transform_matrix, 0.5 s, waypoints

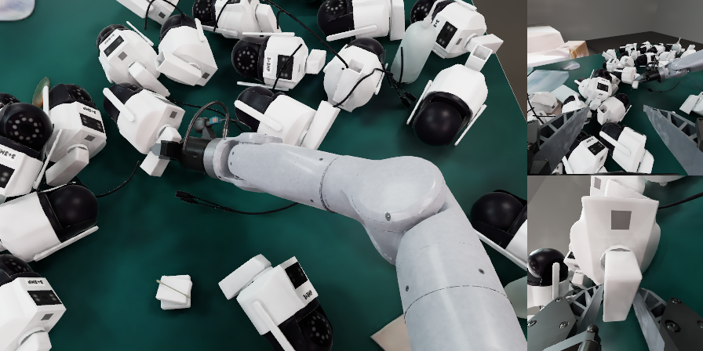R 549 133 51, 43 79 -45, 23 -57 -78, 33. L 262 403 312, 77 -31 -55, -39 -92 -3, 82. Camera 95 -36 816, 44 -5 -90, -11 -99 0
right matrix: 0.874 0.233 0.426 0.549 -0.230 -0.575 0.786 0.133 0.428 -0.784 -0.449 0.051; gripper: 0.033
left matrix: 0.501 -0.387 0.774 0.262 -0.233 -0.922 -0.310 0.403 0.833 -0.025 -0.552 0.312; gripper: 0.082

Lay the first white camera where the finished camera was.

right matrix: 0.885 0.215 0.412 0.545 -0.243 -0.540 0.806 0.131 0.396 -0.814 -0.426 0.055; gripper: 0.000
left gripper: 0.083
